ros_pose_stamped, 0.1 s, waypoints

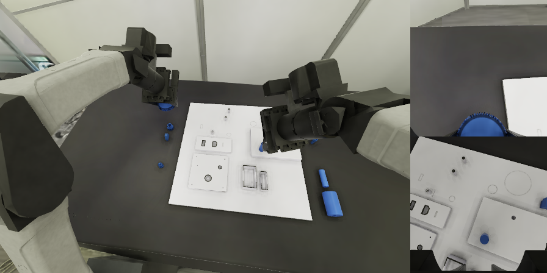R 355 -131 101, 46 21 -86, 30 -95 -7, 35. L 514 190 81, 55 -10 -83, -9 -99 6, 59. Camera 123 10 512, 53 8 -84, 8 -100 -4
right_pose: {position: {x: 0.3548, y: -0.1308, z: 0.1010}, orientation: {x: -0.955, y: -0.139, z: -0.252, w: 0.075}}
right_gripper: {position: 0.0351}
left_pose: {position: {x: 0.5136, y: 0.1901, z: 0.0813}, orientation: {x: 0.956, y: -0.035, z: 0.288, w: 0.044}}
left_gripper: {position: 0.0589}

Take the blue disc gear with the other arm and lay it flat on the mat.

right_pose: {position: {x: 0.3587, y: -0.1367, z: 0.0915}, orientation: {x: -0.955, y: -0.144, z: -0.256, w: 0.042}}
right_gripper: {position: 0.0369}
left_pose: {position: {x: 0.5245, y: 0.1896, z: 0.0663}, orientation: {x: 0.955, y: -0.052, z: 0.292, w: 0.020}}
left_gripper: {position: 0.0477}
